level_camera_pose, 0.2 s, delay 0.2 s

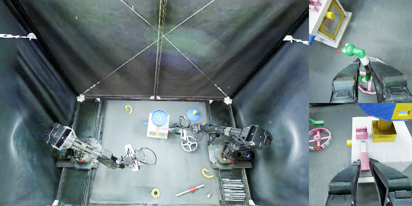R 141 1094 368, -90 43 9, 10 0 99, 13. L -41 1091 211, 59 71 39, 33 23 -91, 10. Camera 1236, 3 89 46, 100 -3 0
R535774342410543509510500599013 L490773303559571539533523409010

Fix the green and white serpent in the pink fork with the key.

R535773342410542509511500599000 L501762302575554537530523407000
